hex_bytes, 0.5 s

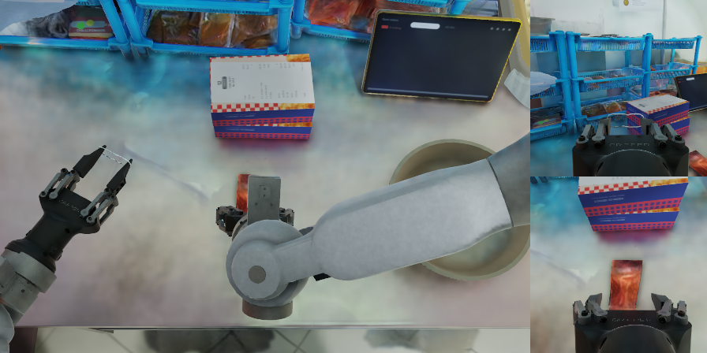R -6 818 244, -5 88 47, 100 7 -1, 76. L -214 698 288, 46 17 87, 88 0 -47, 46. Camera 872, 2 94 35, 100 -2 0

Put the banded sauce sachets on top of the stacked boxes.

8957F996D6D675F8A33FA8008008008008008008AD
